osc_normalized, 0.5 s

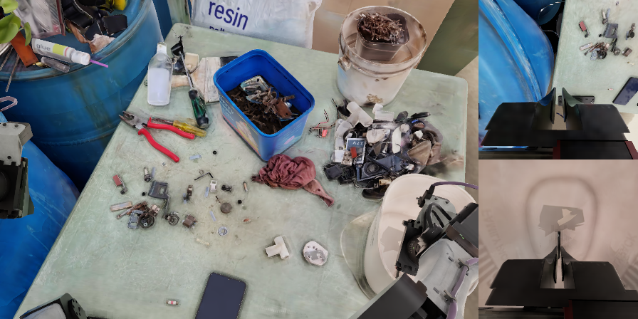R 208 -403 31, 39 -6 -92, -22 -98 -2, 5. L 190 327 180, 41 0 -91, 0 -100 0, 13. Camera -25 -88 815, 49 5 -87, 11 -99 0

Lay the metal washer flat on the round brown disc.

[-0.002, -0.001, 0.000, 0.000, -0.003, 0.001, 0.61, 0.000, 0.000, 0.000, 0.000, 0.000, 0.000, 0.70]
